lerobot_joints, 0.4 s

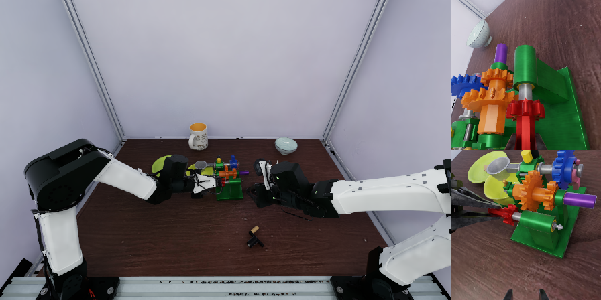R joints 55 82 40 8 8 29, 256 -87 136, 59 58 -56, 48 -81 -33, 20. L joints -42 109 48 35 20 54, 329 37 93, 42 -81 -42, -77 -6 -64, 14. Camera -171 6 665, 77 -1 -63, 0 -100 1
{"right_j1.pos": 55.2, "right_j2.pos": 81.6, "right_j3.pos": 40.0, "right_j4.pos": 7.6, "right_j5.pos": 8.2, "right_j6.pos": 28.6, "right_grip.pos": 21, "left_j1.pos": -41.7, "left_j2.pos": 108.8, "left_j3.pos": 48.2, "left_j4.pos": 34.5, "left_j5.pos": 19.6, "left_j6.pos": 53.8, "left_grip.pos": 14}

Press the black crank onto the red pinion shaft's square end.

{"right_j1.pos": 55.2, "right_j2.pos": 81.6, "right_j3.pos": 40.0, "right_j4.pos": 7.6, "right_j5.pos": 8.2, "right_j6.pos": 28.6, "right_grip.pos": 20, "left_j1.pos": -42.9, "left_j2.pos": 110.5, "left_j3.pos": 50.4, "left_j4.pos": 34.8, "left_j5.pos": 19.0, "left_j6.pos": 53.4, "left_grip.pos": 0}
